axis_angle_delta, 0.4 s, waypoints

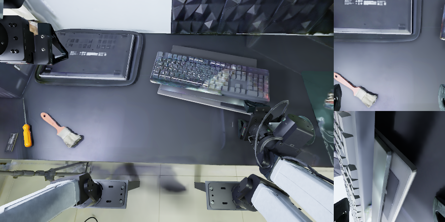R 267 -273 45, 85 9 -52, -52 -3 -85, 83. L 281 266 316, 48 -2 -88, -2 -100 2, 98. Camera 49 -1 571, 39 1 -92, 1 -100 0

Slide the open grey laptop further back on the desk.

right position: 2.4 -0.9 0.6; rotation: -0.39 -0.89 -0.24 0.9; gripper: 8.2
left position: 0.0 0.0 0.0
